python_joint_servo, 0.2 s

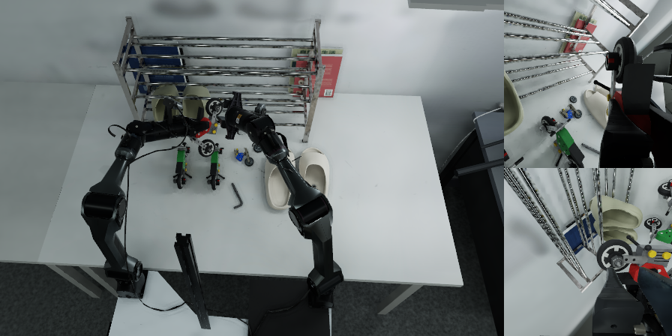R joints 32 108 -114 9 43 115, 445 30 341, 62 59 -52, -71 14 -69, 32. L joints -4 98 -81 -75 53 57, 434 92 289, 46 -81 -35, -63 -58 51, 23. Camera -349 -123 1351, 51 4 -86, 6 -100 -1
right.servo_j([0.566, 1.879, -1.995, 0.157, 0.746, 2.008])
right.gripper.move(0.032)
left.servo_j([-0.075, 1.705, -1.420, -1.307, 0.931, 0.998])
left.gripper.move(0.023)

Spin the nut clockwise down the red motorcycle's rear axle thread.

right.servo_j([0.564, 1.860, -1.976, 0.161, 0.743, 2.010])
right.gripper.move(0.033)
left.gripper.move(0.000)
